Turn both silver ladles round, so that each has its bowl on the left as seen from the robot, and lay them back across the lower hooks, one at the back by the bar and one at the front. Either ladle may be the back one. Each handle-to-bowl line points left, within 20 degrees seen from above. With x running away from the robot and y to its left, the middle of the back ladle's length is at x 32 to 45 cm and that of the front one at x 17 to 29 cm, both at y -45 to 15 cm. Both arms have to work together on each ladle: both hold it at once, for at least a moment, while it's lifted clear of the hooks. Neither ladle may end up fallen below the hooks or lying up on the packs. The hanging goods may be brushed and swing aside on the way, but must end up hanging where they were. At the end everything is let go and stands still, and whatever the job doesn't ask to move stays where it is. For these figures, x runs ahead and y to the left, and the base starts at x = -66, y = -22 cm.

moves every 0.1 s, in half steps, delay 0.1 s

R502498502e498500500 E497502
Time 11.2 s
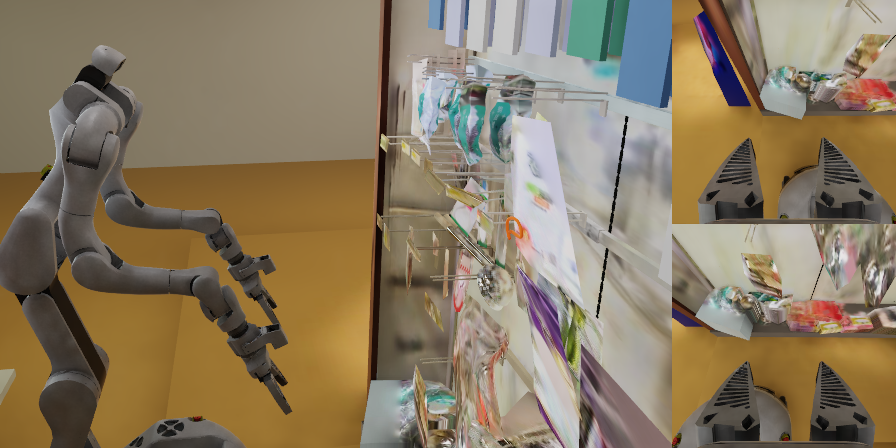C519 R469761626546588508517500401119e354652617 L450760741547588509517500402119e334652731 E500536

R504492511505500497500e495500495
R506484523511500494500e488500490
R508474534516502491500e478498484
R509464544522502490500e473498479
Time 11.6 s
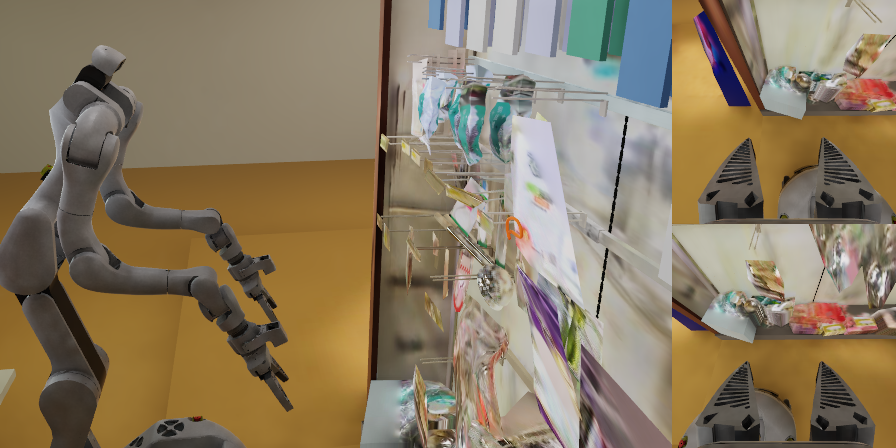C519 R470759630548587513517505402119e352652616 L450760741547588509517500402119e334652731 E500536

R510454546525502486500e468496474
R511440553529502485500e462494471
R511426557531504483500e459492469
R511412557536506482500e455490464
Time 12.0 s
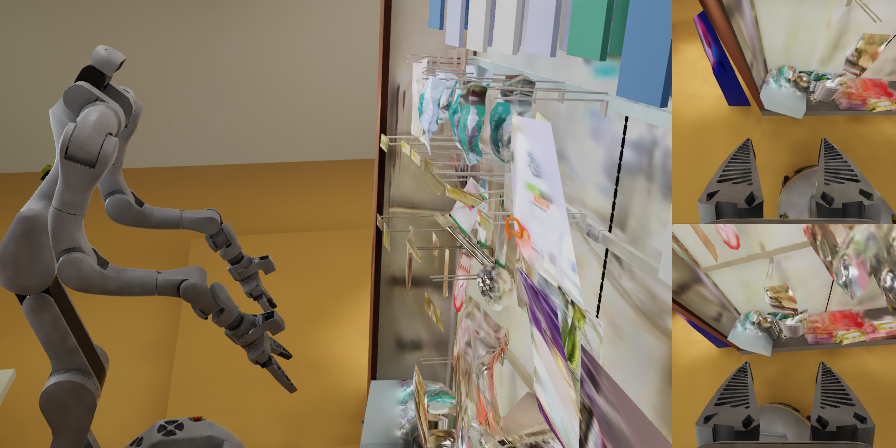C519 R472746643558576530516525405119e345651611 L449760741547588509517500402119e334652731 E500536

R508400550538508482500e452486461
R502388547539510484500e450484459
R501378539541512485500e450480459
R497372530543514485500e449476457
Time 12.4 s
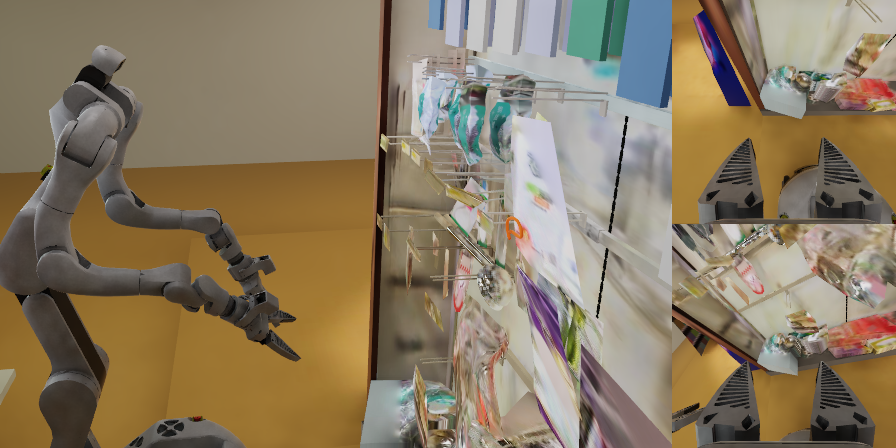C519 R474723654569557545514550415119e336648603 L449760741547588509517500402119e334652731 E500536

R495368519545516487500e449472457
R490370510546516492500e451470457
R488374500546516494500e453468457
R488380488543518497500e455466458
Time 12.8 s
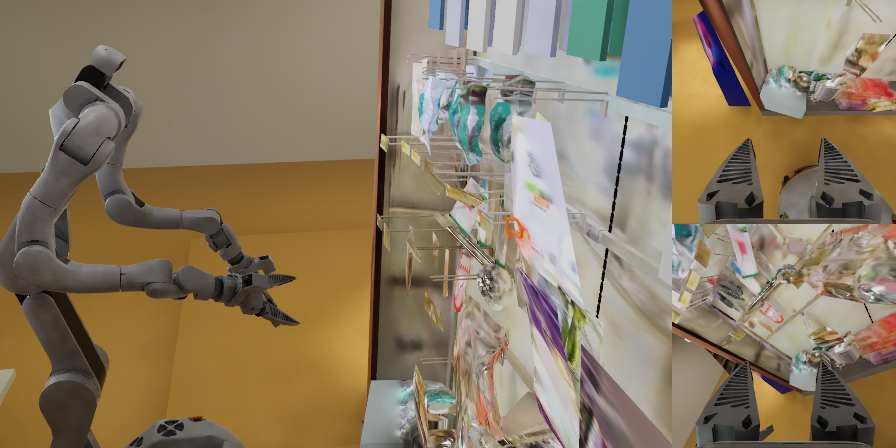C519 R474696657578535552510575435119e327643595 L449760741547588509517500402119e334652731 E500536

R488388478543520499500e456464460
R489404468540520503500e460464461
R488420463539520507500e464464463
R486432463537520508500e467464466
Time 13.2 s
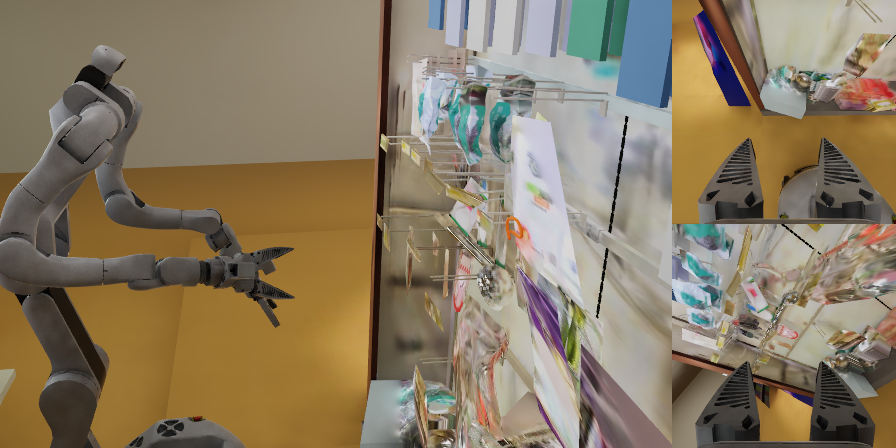C519 R472677652584522550502590457119e320637589 L449760741547588509517500402119e334652731 E500536

R486448461532518512500e471464469
R486464465528516513500e475468471
R488476465524514512500e480470474
R489484468520514512500e483474479
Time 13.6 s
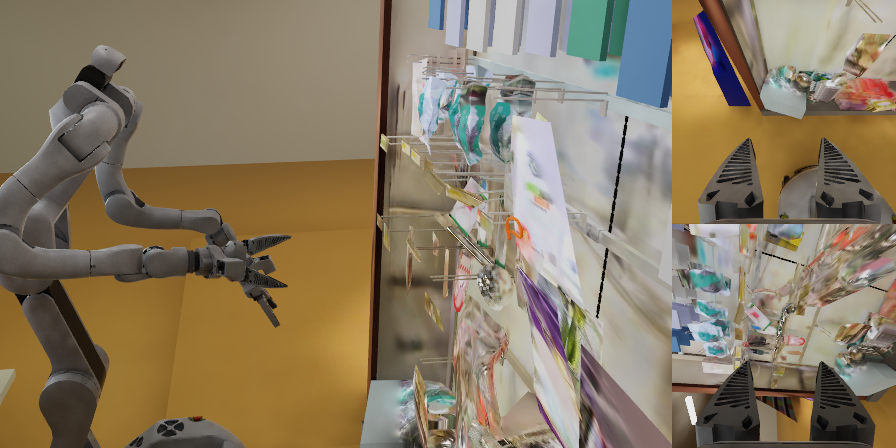C519 R470666646588518544491597479119e315631583 L449760741547588509517500402119e334652731 E500536

R490490474517510509500e487478483
R493496483511508508500e490484486
R496496489505504505500e495490491
R497498495e497496495
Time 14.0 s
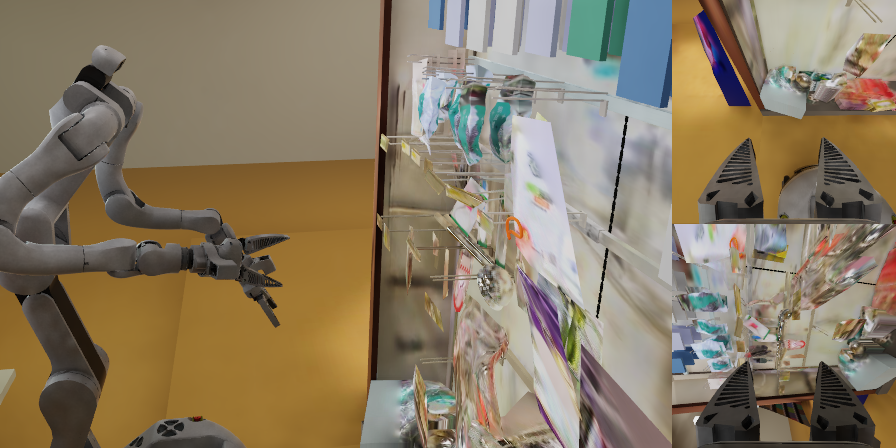C519 R469664641590519539484598491119e313627580 L450760741547588509517500402119e334652731 E500536

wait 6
B505501501
B509503502
B514505502
B518506502
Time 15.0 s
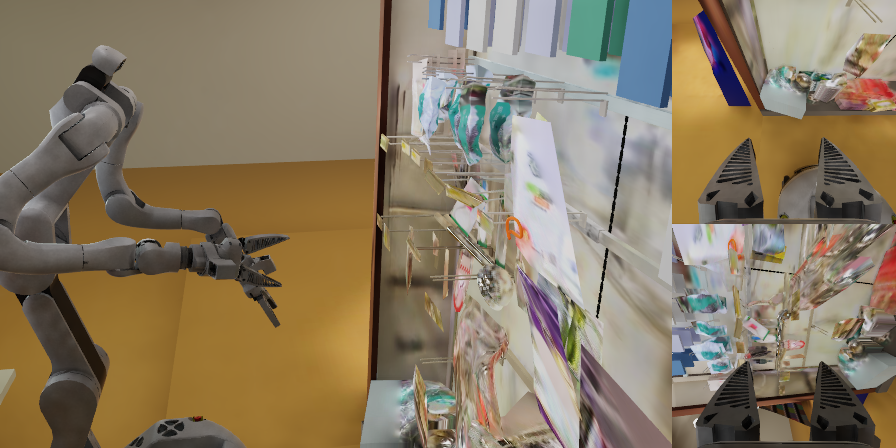C519 R469664641590519539483598491119e314627580 L450760742547588509517500402119e335652731 E500536

B520507502
B521508502
B521508502
B521508502
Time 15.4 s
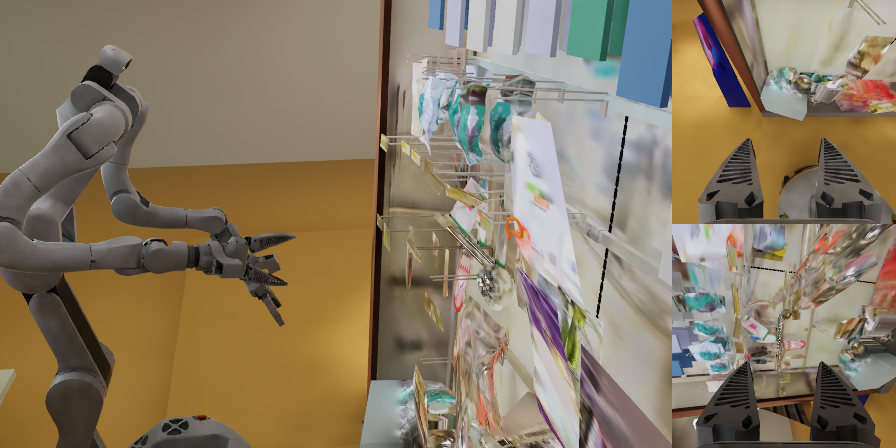C519 R473664643590519540483598491119e318627582 L454760744547588509518500402119e339652733 E500536

B521508502
B521508502
B521509502
B521509502
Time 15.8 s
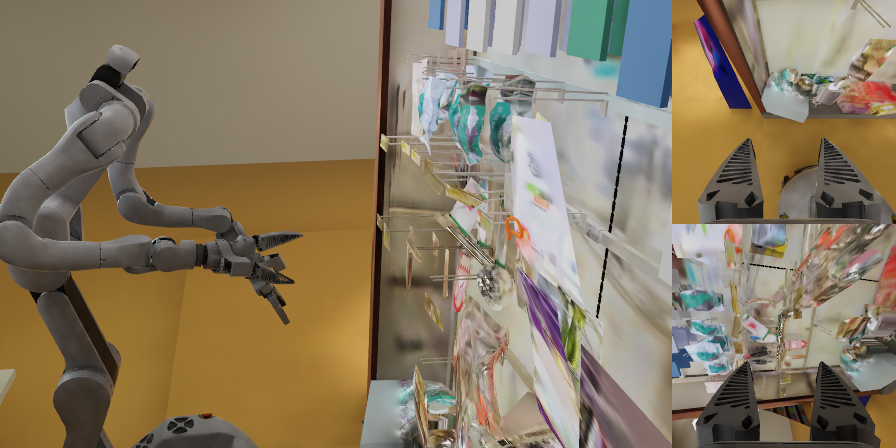C519 R478664646590519540483598491119e322627584 L458760747547588509518500402119e343652736 E500536

B521509502
B522509502
B522508502
B522508502
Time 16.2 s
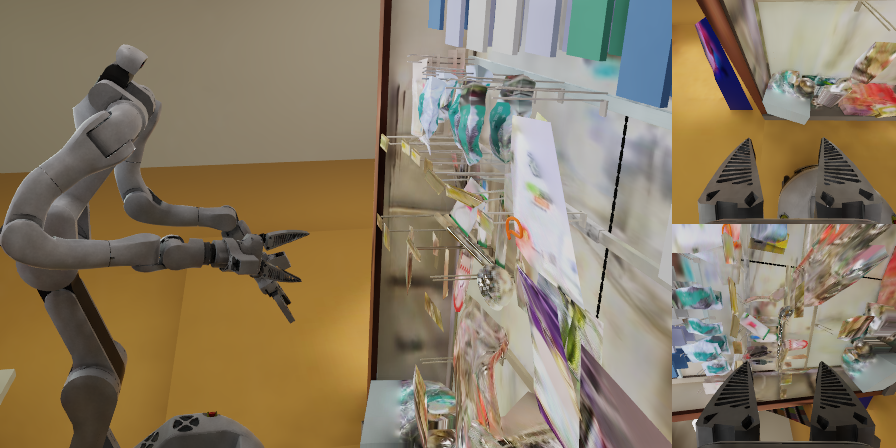C519 R482664649589519540483598491119e327627586 L462760750547588509518500402119e347652738 E500536

B522508502
B521508502
B521508502
B521508502
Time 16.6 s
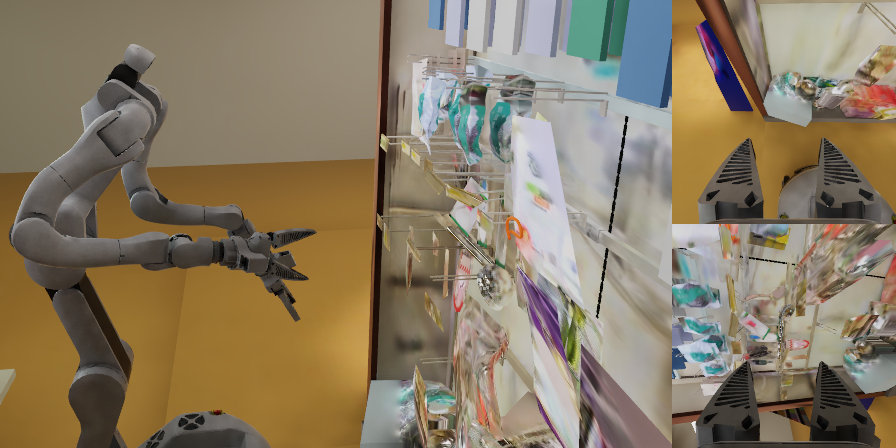C519 R487664652589519541483598491119e332627589 L466760752547588509519500402119e351652740 E500536

B521509502
B521509502
B521509502
B521508502
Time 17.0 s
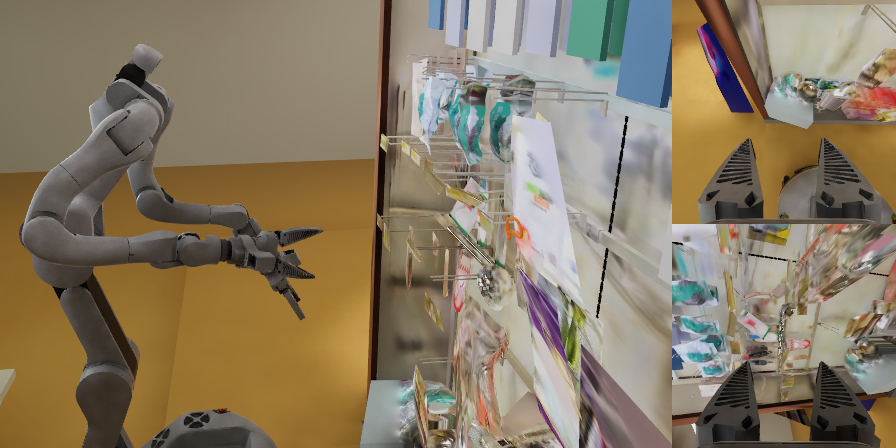C519 R491664655589519541483598490119e336627591 L470760755547588509519500402119e355652743 E500536

B521508502
B521508502
B521508502
B522508502
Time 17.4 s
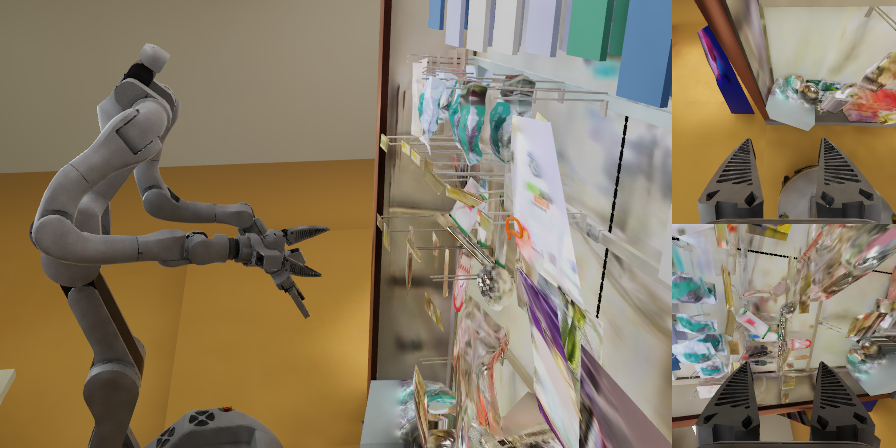C519 R495664657589519541483598490119e340627593 L474760758547588510520500402119e358652745 E500536

B522509502
B522509502
B521509502
B521509502
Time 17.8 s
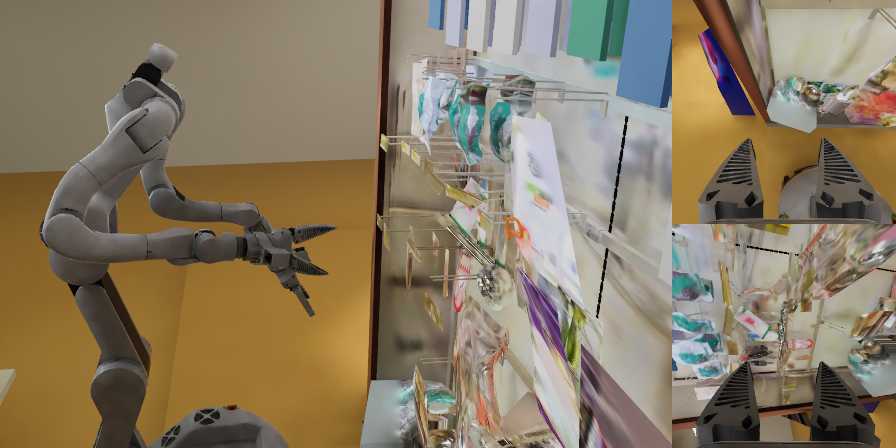C519 R499664660589519542483598490119e345627595 L478760760547588510520500402119e362652747 E500536

B521508502
B521508502
B521508503
B521508503
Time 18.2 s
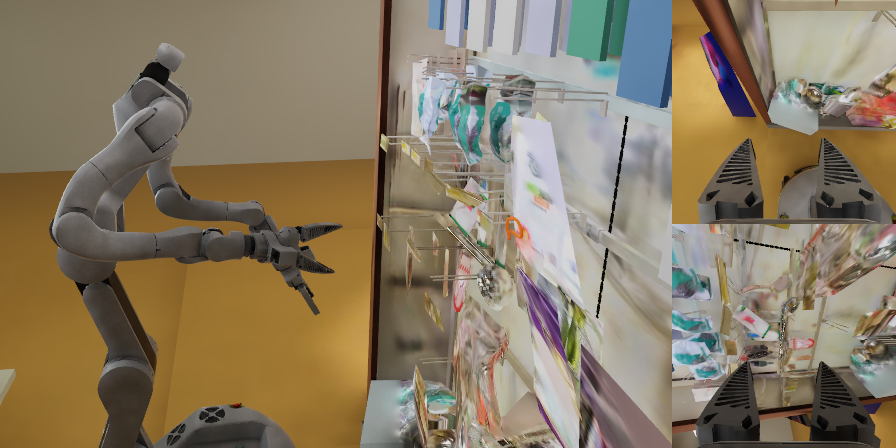C519 R504664663589519542483598490119e350627598 L482760764547588510520500402119e367652750 E500536

B521508502
B522508502
B522508502
B522508502
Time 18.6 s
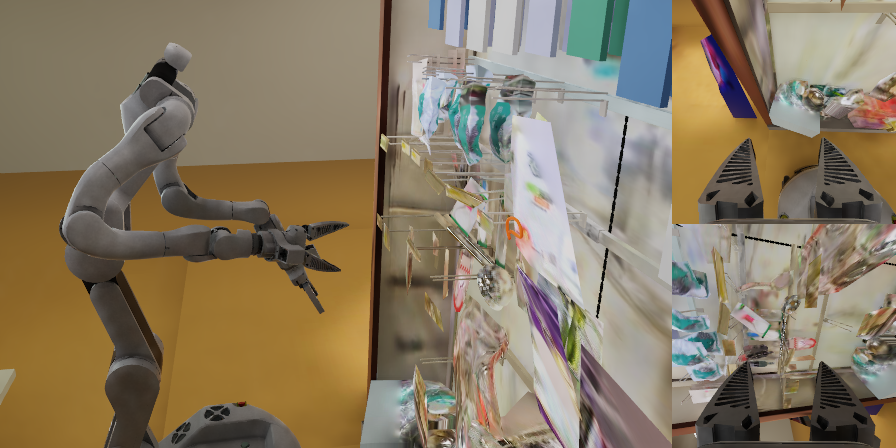C519 R508664666589519542484598490119e354627600 L486760766547588510521500402119e370652752 E500536

B521509502
B521509502
B521509502
B521508502
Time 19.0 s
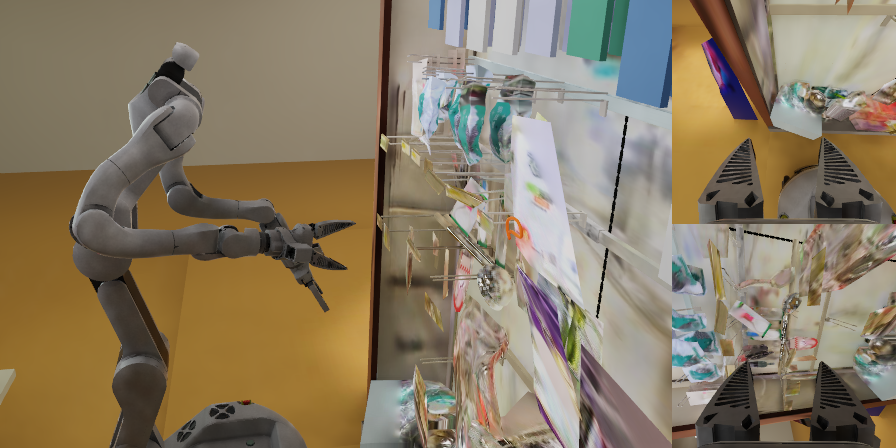C519 R512664669588519543484598490119e358627602 L489760769547588510521500402119e374652755 E500536

B521508502
B521508502
B521508502
B517507502
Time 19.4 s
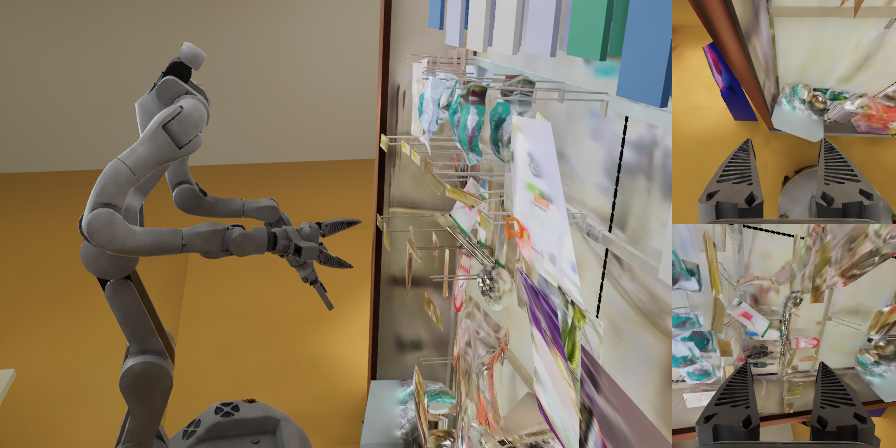C519 R517664672588519543484598490119e363627605 L494760772547588511521500402119e378652757 E500536

B512505501
B508504501
B505503500
hold
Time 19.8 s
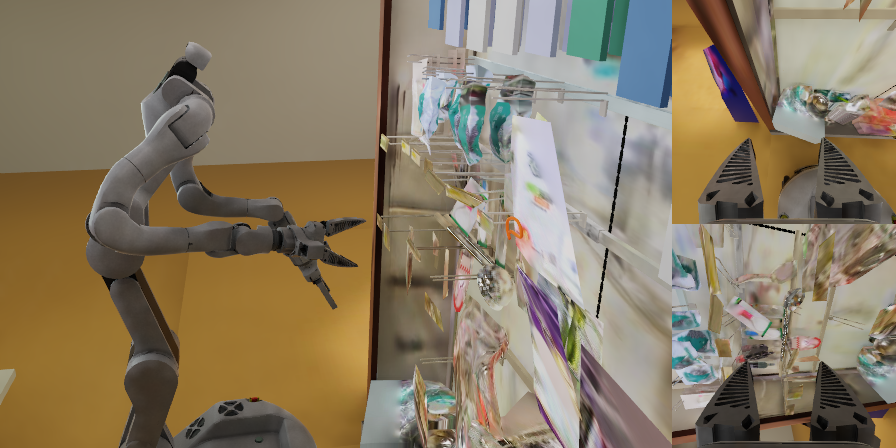C519 R519664674588519543484598490119e366627606 L496760774547588511522500402119e381652759 E500536

hold
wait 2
L502484500501500496500
L504468499500500492500
L507436497498502481460
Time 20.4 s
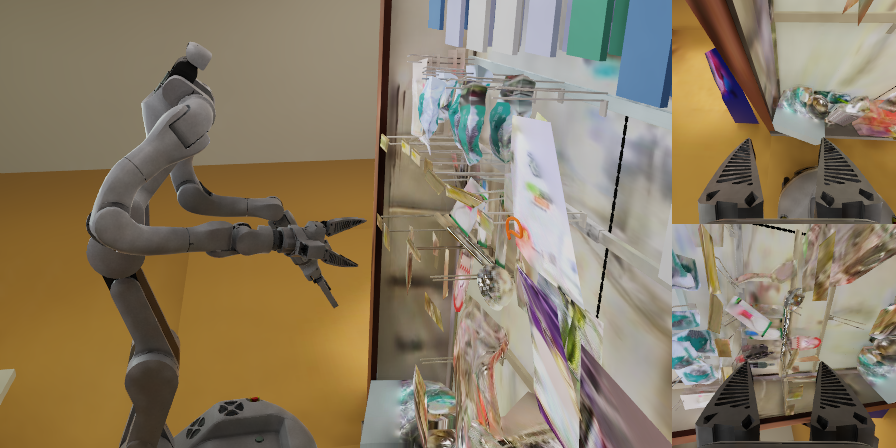C519 R519664674588519543484598490119e366627607 L497758774549587511522500402119e379652759 E500536

L509414496497502475460
L509388496495502468460
L512372492492504463467
L514356493488504461475
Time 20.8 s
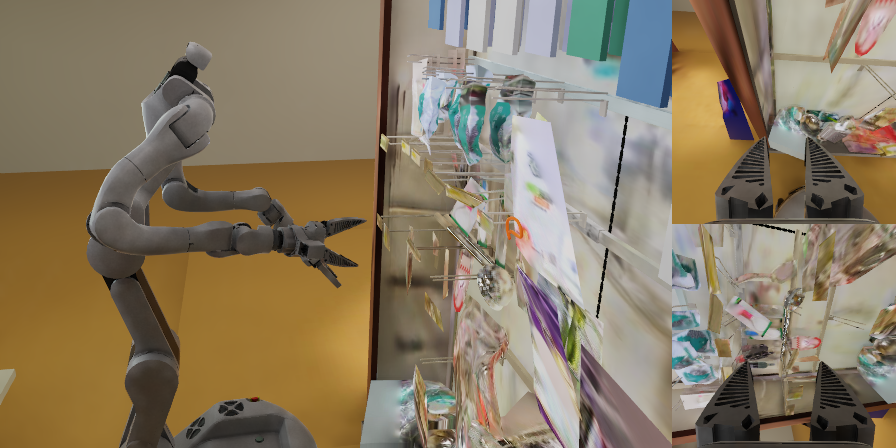C519 R519664674588519543484598490119e366627607 L502735774568573507519492402049e365648757 E500536

L517350489484502460493
L523346487477500462500
L528346486473500463500
L534354487470500467500
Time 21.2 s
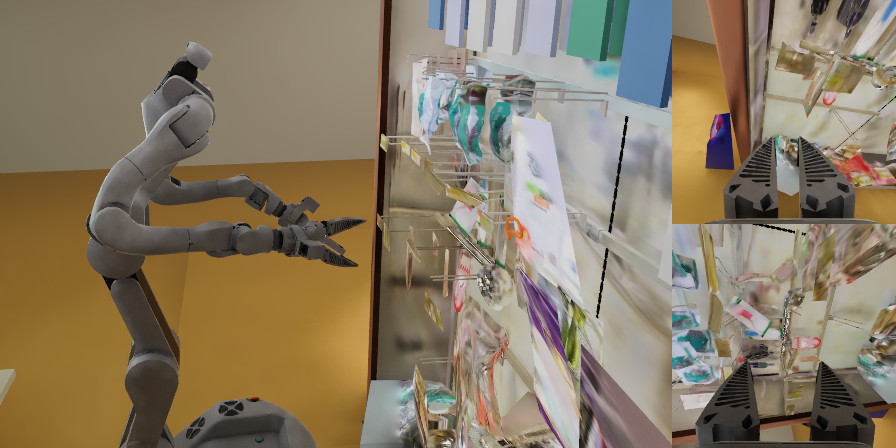C519 R519664674588519543484598490119e366627607 L507703772585552497513473405040e355644754 E500536

L536364485467498472500
L539388482465494482500
L545404481463492490500
L562422468453484500500
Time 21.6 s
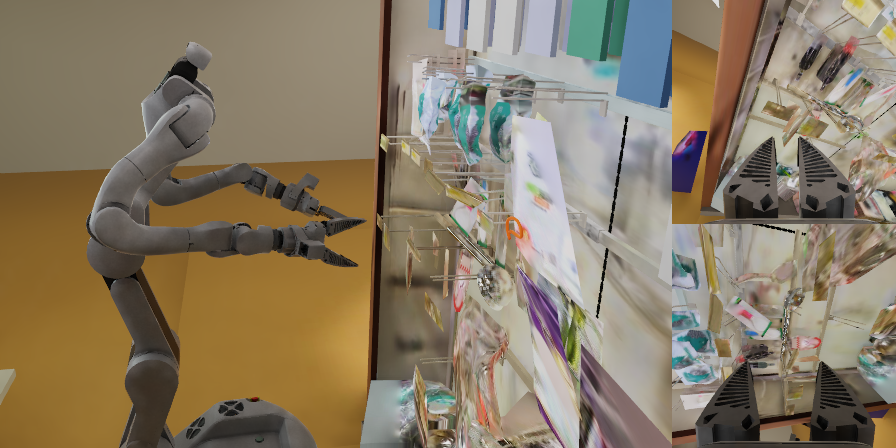C519 R519664674588519543484598490119e366627607 L513683769591539490511452413040e358645749 E500536

L579432456441476506500e627536415
L610434426422468510500e657524397
L630438411411462515500
L650444393402458518500e623510482
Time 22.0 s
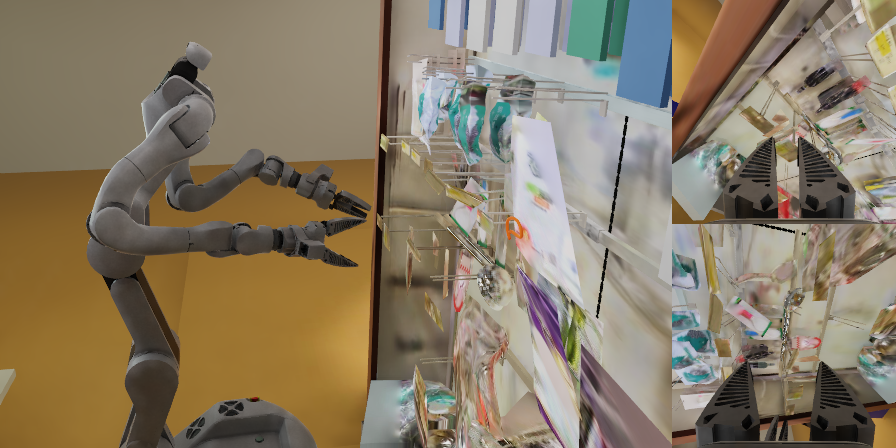C519 R519664674588519543484598490119e366627607 L529671761591539490527424441040e378651736 E500536

L667450379393452524500e631504498
L660472383402458528500e642498504
L646490391420468528500e647490509
L622504426456482523500e633484521
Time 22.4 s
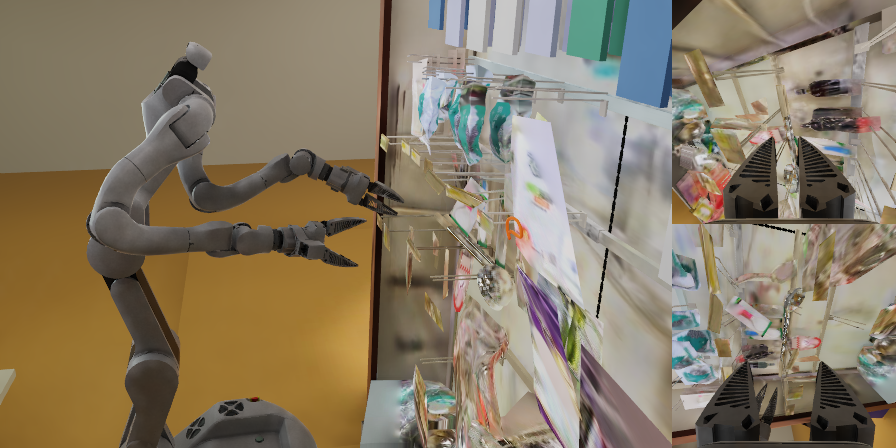C519 R519664674588519543484598490119e366627607 L558663741588546490546411502040e401651735 E500536

L599506468487492514500
L585518488501496513500
L581528485501498513500e590476538
L572530487501498513500e580474546
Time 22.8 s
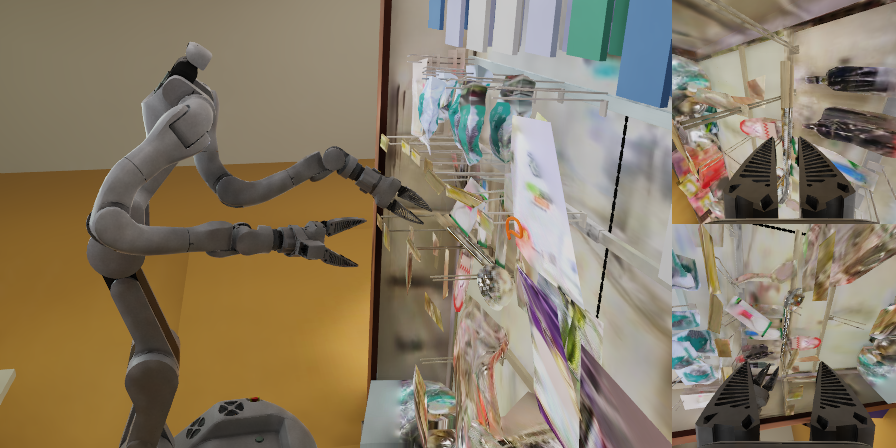C519 R519664674588519543484598490119e366627607 L576668735584554491555417509040e421647738 E500536

L562538499503496513500
L546526498502498509500
L533516497501498504500e538482533
L518506502e520492529
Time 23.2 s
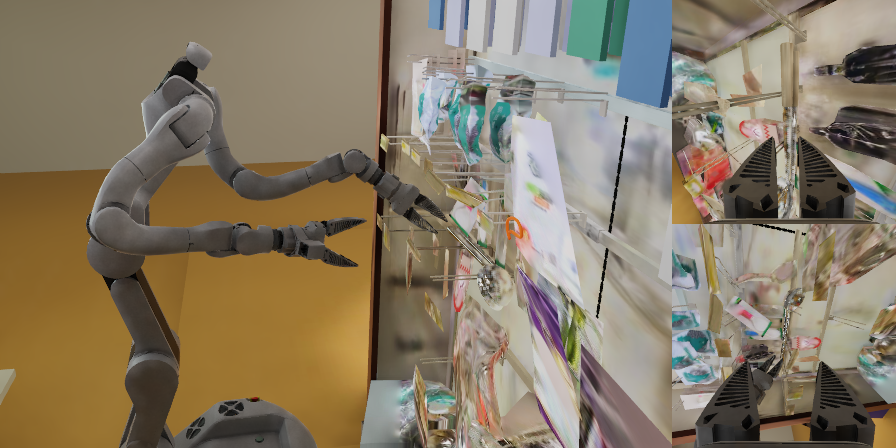C519 R519664674588519543484598490119e366627607 L585674733580560492560421509040e432643744 E500536

L506502511
L501498504
hold
hold
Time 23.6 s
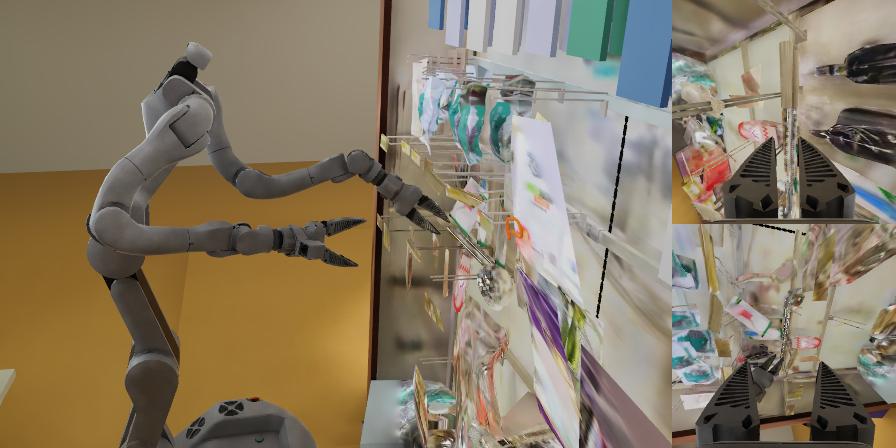C519 R519664674588519543484598490119e366627607 L586675734580560494561421509040e435642746 E500536

L508504500
L517510498
L529520498
L539526498e537476539
L544528497e544470544
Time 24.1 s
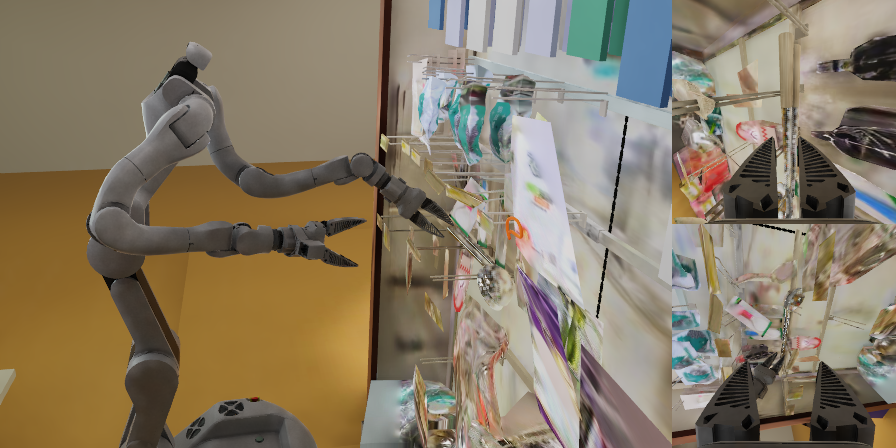C519 R519664674588519543484598490119e366627607 L590678733580560493560421510040e437640748 E500536

L544530514
L535522508
L525514497
L513504499500500500460
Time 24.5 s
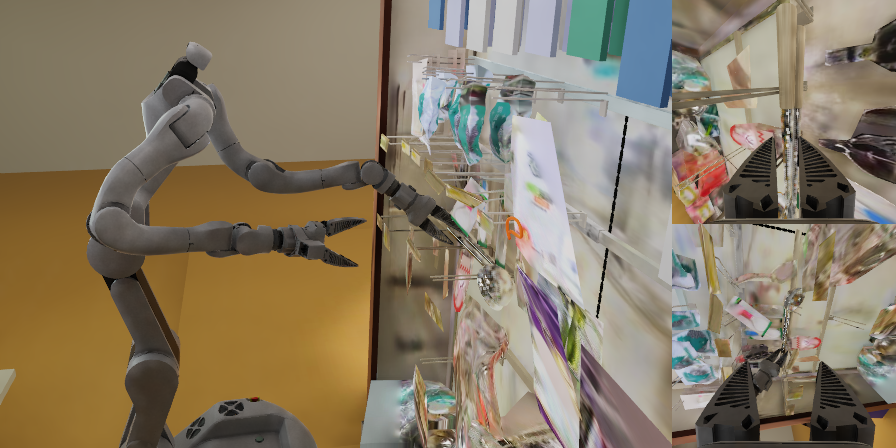C519 R519664674588519543484598490119e366627607 L597683733580560494561421509040e444635753 E500536

L506498499500500500460e510492512
L498506498500500502477e506496511
L499504506500498502481
L499500504500500500481
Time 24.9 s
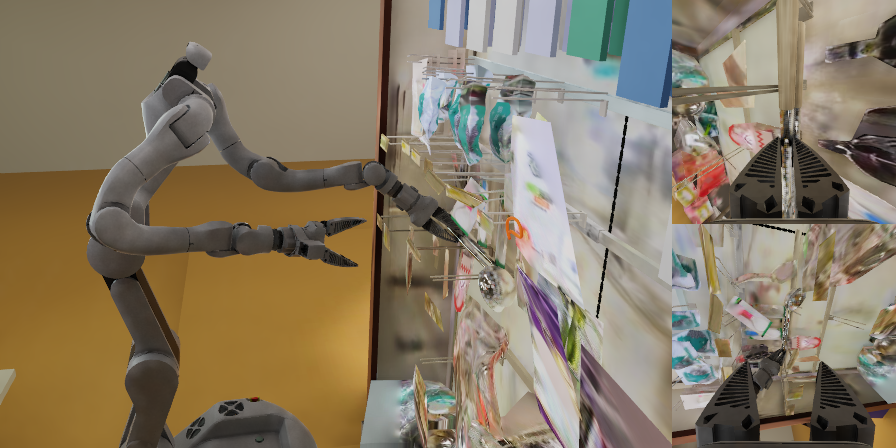C519 R519664674588519543484598490119e366627607 L598684733580560494560421510019e446634754 E500536

L500500500500500500481
L498496500501500494490
L498490500502500490490
R502500500 L496482501506502481490
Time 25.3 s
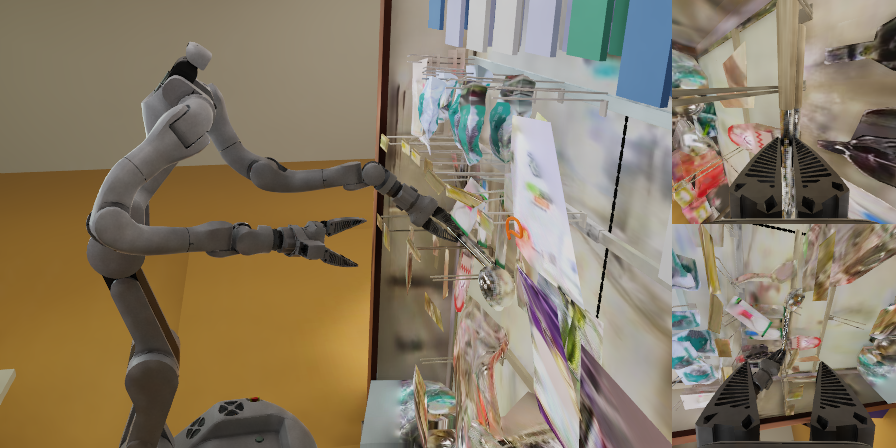C519 R519664674588519543484598490119e366627607 L598683733581559494559420510019e445635755 E500536

L494474501509502475490e459530518
L488476497510502473490e457530519
R502500500 L488478508507502475490
R504500501 L490476508505502477490
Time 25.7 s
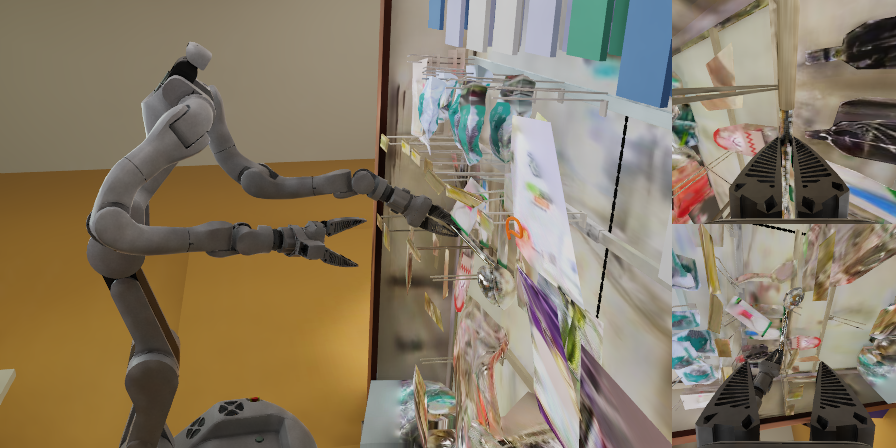C519 R519664674588519543484598490119e366627607 L597677733590543496543410504019e437640757 E500536

R504502501 L490472500505502478490
R504502501502500500460 L491470496503502478490
R503502503502500500460 L492468498503502478490
R503500503500500500460 L490476498504502482490
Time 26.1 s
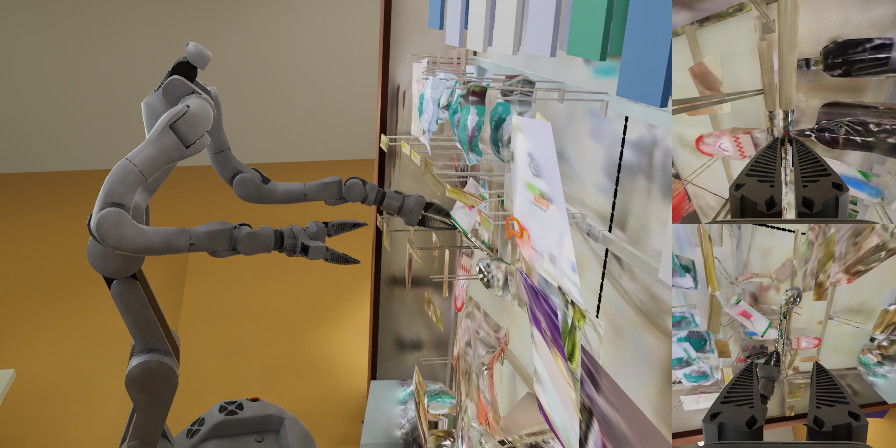C519 R520665674588519543484598490075e367627607 L596671734596528496529404502019e431644758 E500536

R503500503500500500482 L489482496503502486490
R503500503500500500490 L479490491502502490490
R505500503 L472494488501502494490
R505502505 L461498483
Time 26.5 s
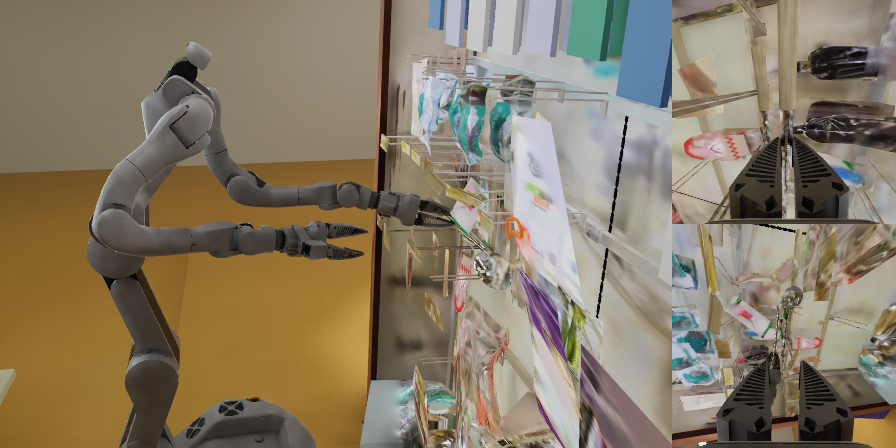C519 R521664674588519543484598490056e367628607 L593668734597522496522403501019e427646758 E500536

R505502505 L453500482
R512502511502506498500 L437502478498500500490
R519502518503510497500 L427502476
R535498528501522494500 L414502471
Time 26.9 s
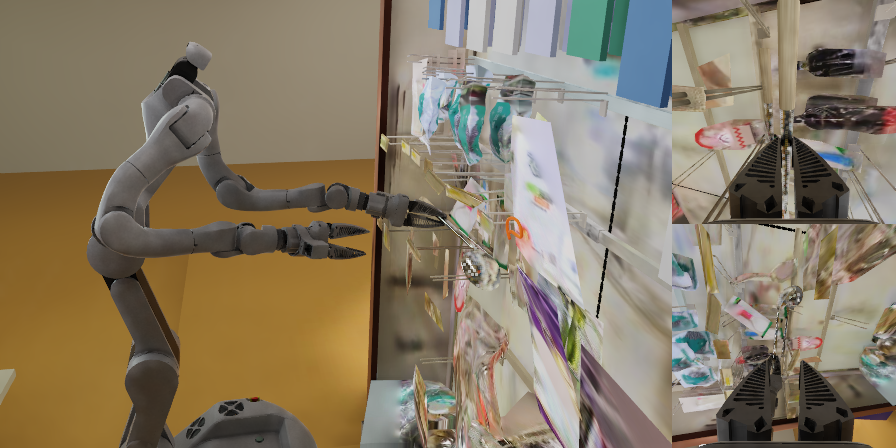C519 R522665676589518542484598491056e368630611 L584667730598521495521402501019e417649757 E500536

R548494535502530492500 L404502469
R560488535504534491500 L404502471498500502490
R564488534504534491500 L407504474
R561490530504526493500 L412502481497498503490
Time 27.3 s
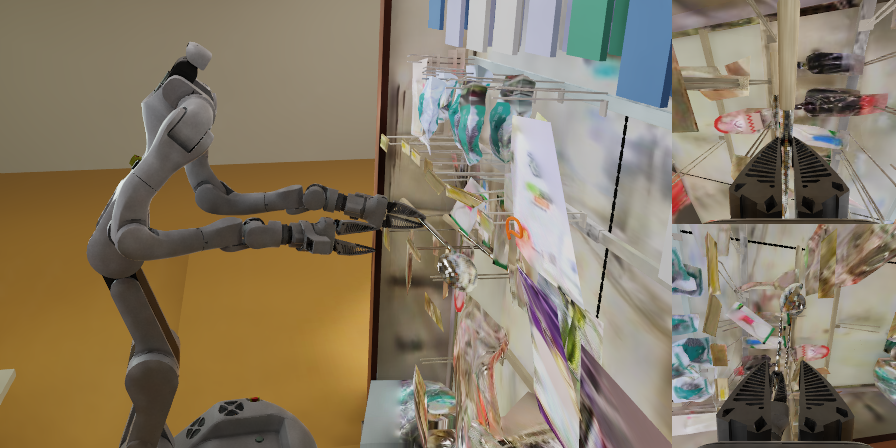C519 R532665685597513522488599495056e372639631 L564666724598521495521402502019e400653753 E500536

R558492525503520495500 L413502487495496505490e416502472
R556494516501510496500 L415498494495492505490e416498461
R555496512 L414498492494490507490
R554498506 L422496493494490507490
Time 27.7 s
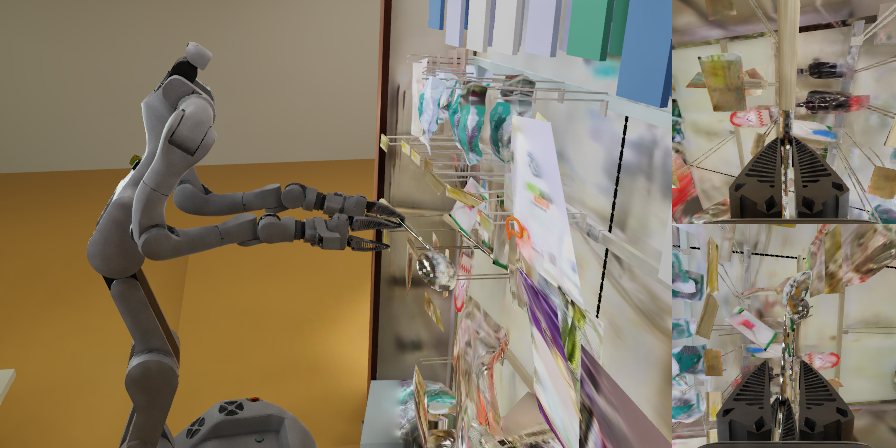C519 R542665689598510514490599497056e380644645 L548666722597525499525403506019e385653749 E500536

R552502507 L429496499494488507490
R540500506 L449498499495490505490
R530500504 L464498498495494503490
R516500501 L482498500
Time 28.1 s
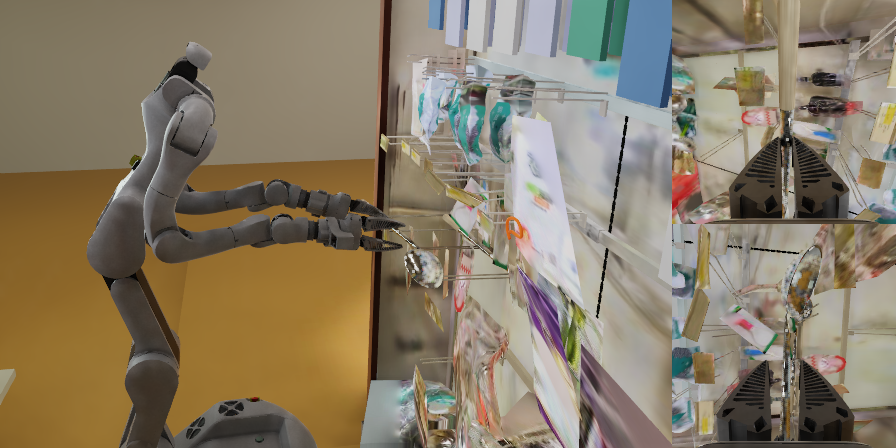C519 R550665690598510514490599497056e386647647 L538666722596528504528404510019e376651744 E500536

R506500499 L494496499
hold
L500496498
L498496498
L498496498
L500496498
L500496500
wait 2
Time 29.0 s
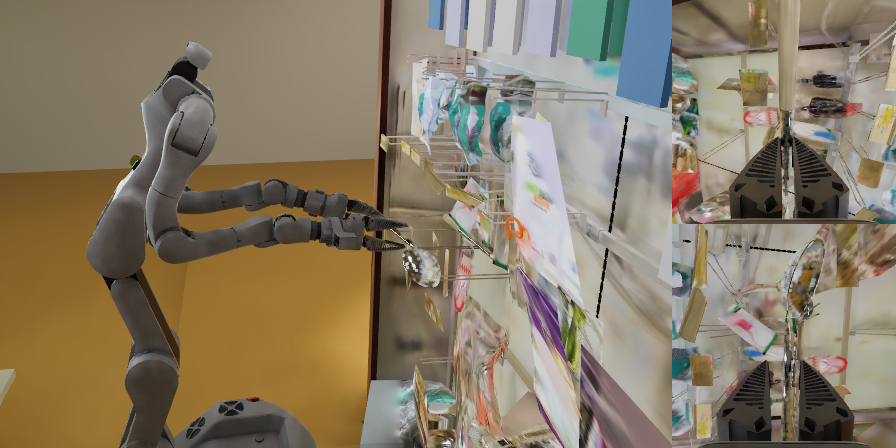C519 R551665690598510514490599497056e387647647 L537665722596528504528405511019e374651743 E500536

hold
hold
R500500500500500500460
R500500500500500500460
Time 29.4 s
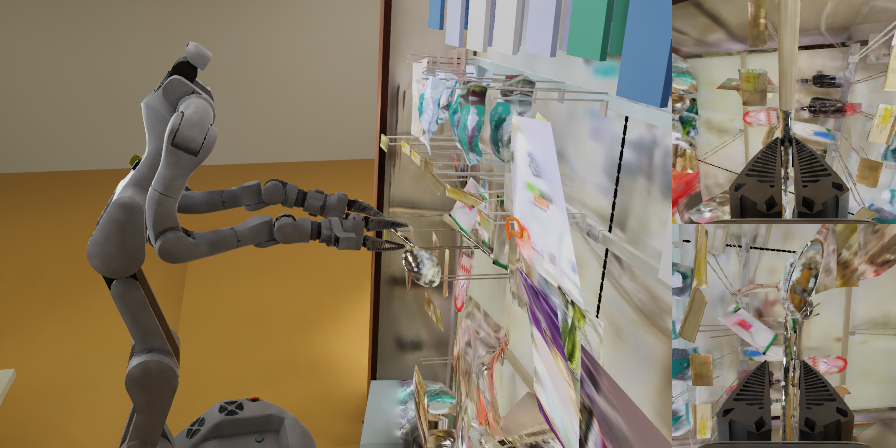C519 R551665690598510514490599497047e387647647 L537665722596528504528405511019e374651743 E500536

R500500500500500500463
R500496500500500500486
R500498500500500500486
R500498500500500500486
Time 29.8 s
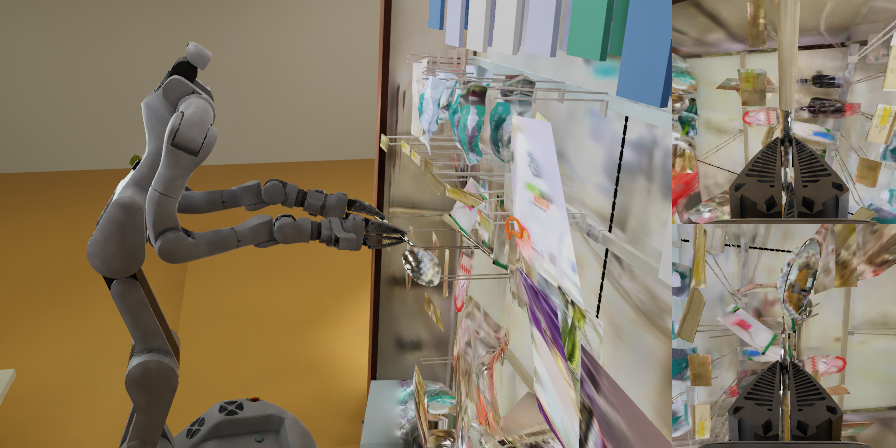C519 R551666690598511514490599497015e387647647 L537665722596528504527404511019e374651743 E500536

R492498498 L492502498
R486498497 L486502497
R475498495 L475502495
R466498495 L468502495
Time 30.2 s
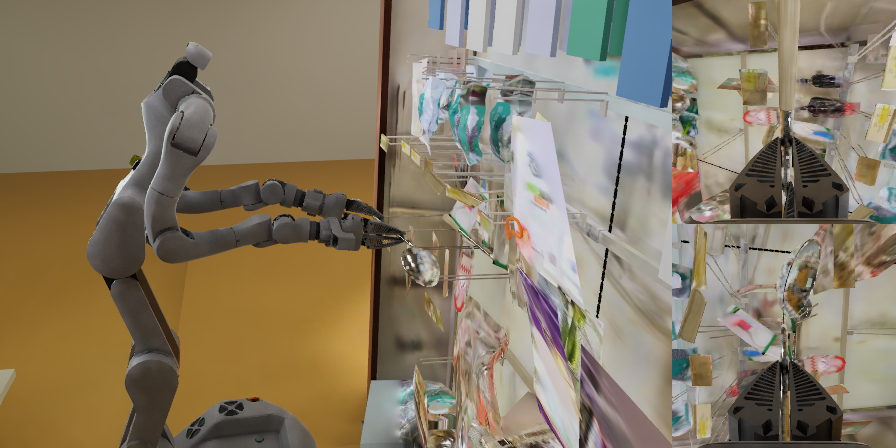C519 R549666689598511514489599497015e385647647 L534665721596528504528404511019e372650743 E500536

R470498496 L472502496
R476498497 L478504497
R486496499 L488502499502500500526
R492498500 L494502501502500500526
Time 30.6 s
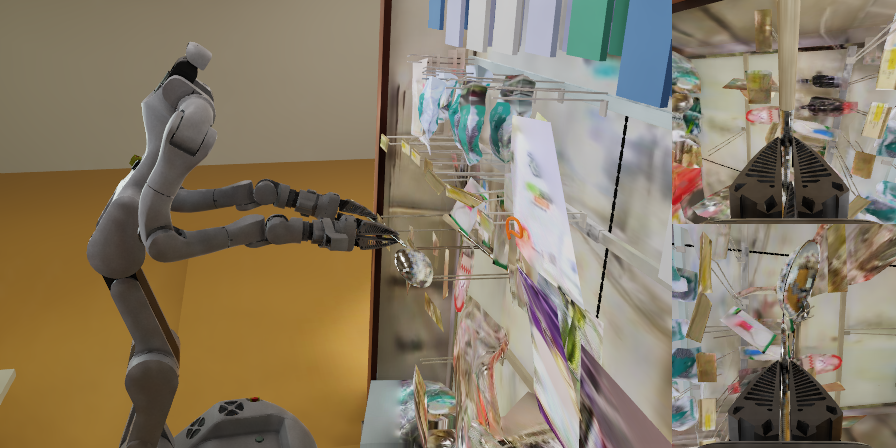C519 R545666688598511514489599497015e382645645 L530665720596528504528405511020e368649743 E500536

R496496501 L498500502500500500523
R498494502 L498502500500500502505
R498494502
R498494502
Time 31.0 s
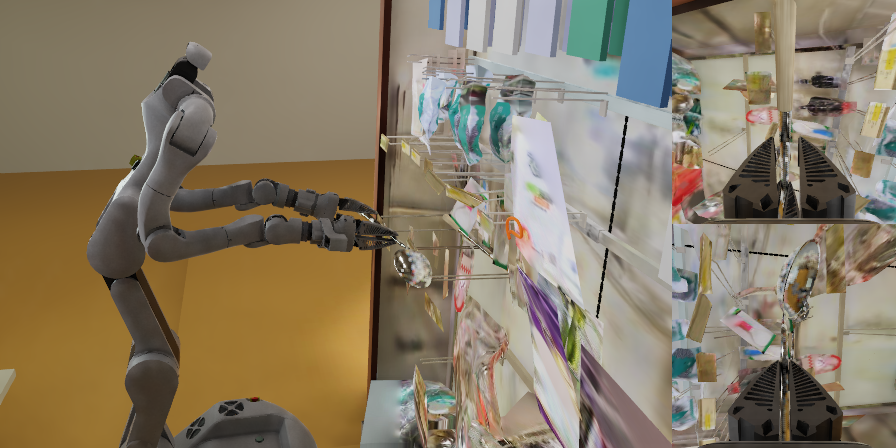C519 R545666688598511514489599497015e381645645 L530665720596529504528405510042e368649743 E500536

R497496503
R498498502 L487496503
L472492506
R496500499500502502490 L451488510
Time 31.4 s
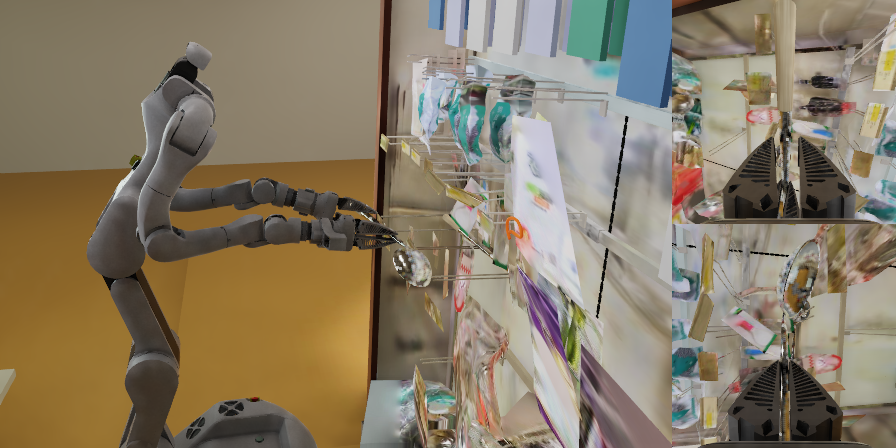C519 R544666688598511514489599497015e381645645 L528664721596528504528405510042e365648744 E500536

R496498499 L435486515
R494504501488498499490 L434488523
R491508502474494496490 L439490526
R484514507449486491490 L449500544502504500500
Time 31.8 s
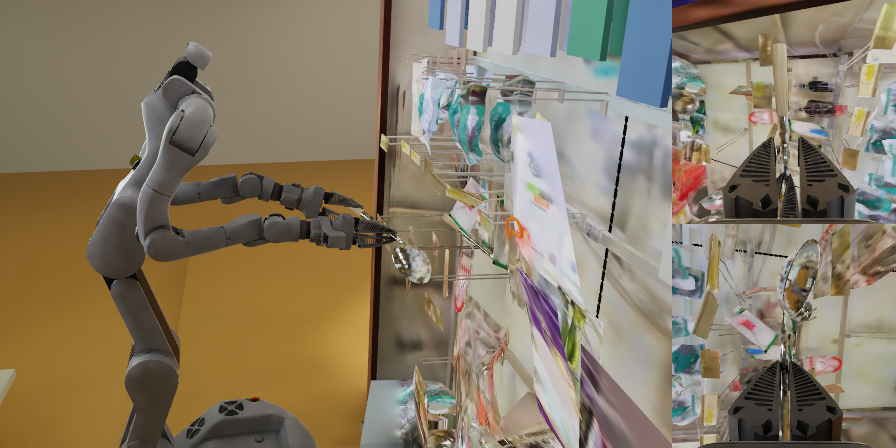C519 R543664688599510514492599488015e381645642 L516660725596528504528404510042e354643749 E500536

R479518510429480487490 L459508557504506499500
R476522515412476483490 L462510572507510497500
R476524517400474478490 L460514581507512497500
R478524518395474473490 L462514582509514496500e449438583
